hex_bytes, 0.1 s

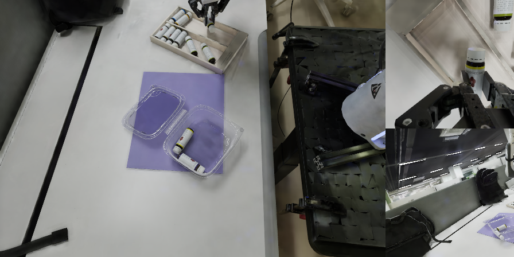R 47 611 707, 1 100 0, -95 1 -31, 22. Camera 668, -1 90 45, 100 1 0

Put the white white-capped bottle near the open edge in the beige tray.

800800800800800800FEB
